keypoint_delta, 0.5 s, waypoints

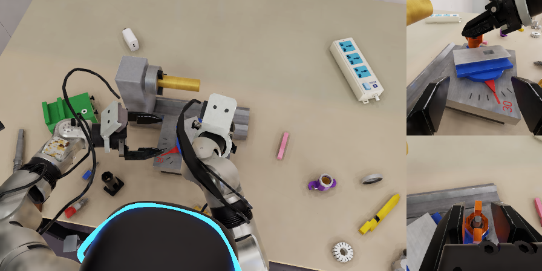R 40 608 350, 26 54 80, 95 1 -31, 29. L -94 612 318, 97 21 11, 12 -2 -99, 70. Camera 710, 0 89 46, 100 0 0

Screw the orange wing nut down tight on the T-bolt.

R497482499497500501505500497 L500500500500500496499499505
